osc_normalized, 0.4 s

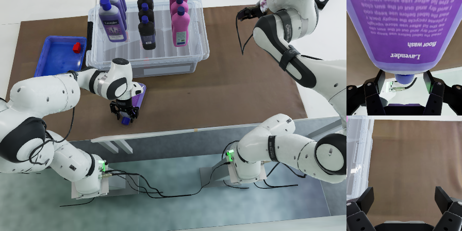R 479 -405 377, 50 4 -87, 3 -100 -2, 88. L 201 196 36, -41 15 -90, -33 -94 0, 70. Camera -195 -29 1110, 35 -2 -94, -9 -100 -1

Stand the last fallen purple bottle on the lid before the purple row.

[0.000, 0.000, 0.000, 0.000, 0.000, 0.000, -1.00, -0.012, 0.001, -0.058, 0.000, 0.000, 0.000, -0.60]
